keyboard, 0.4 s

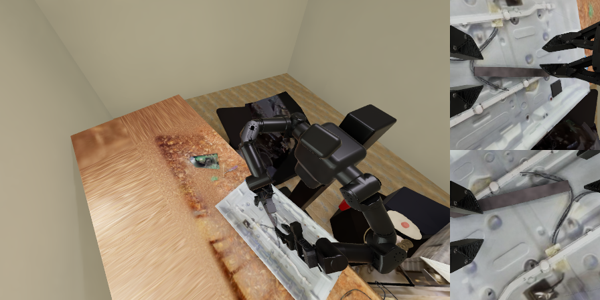R 236 1095 420, 0 100 -1, -99 0 -16, 36. L 330 1084 270, -24 72 65, 94 -1 35, 36. Camera 1139, 0 78 62, 100 0 0

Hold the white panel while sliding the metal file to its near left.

R> a52 f21 w17 e11 L> a19 f13 w60 x1
